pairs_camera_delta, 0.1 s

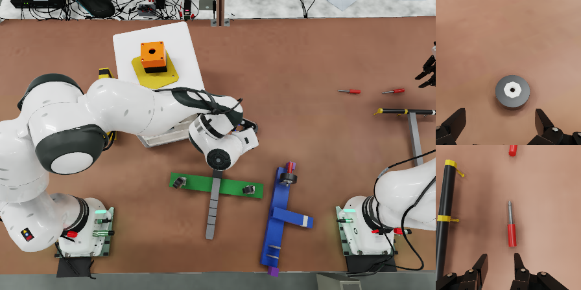R 861 -269 1101, -22 38 90, -6 -92 38, 38. L 100 -51 1056, 29 -27 92, 89 42 -16, 89. Camera 1039, -1 -36 -93

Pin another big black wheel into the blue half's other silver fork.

R: position x=-7 y=-8 z=+20 rotation rx=+1.5 ry=-2.3 rz=-0.2 grip=+1 | L: position x=+14 y=+4 z=+3 rotation rx=+1.4 ry=+1.4 rz=+1.1 grip=+1
